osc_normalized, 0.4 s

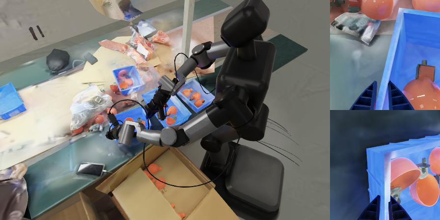R 447 134 76, 34 38 -86, 57 65 51, 9. L 601 320 74, 64 -20 -74, -42 -90 -12, 13. Camera 49 744 1148, 24 -54 -81, -91 -41 0

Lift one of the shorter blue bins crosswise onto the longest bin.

[-0.038, -0.064, 0.125, 0.007, 0.002, 0.037, 1.00, -0.063, -0.044, 0.123, 0.002, 0.008, 0.030, 1.00]
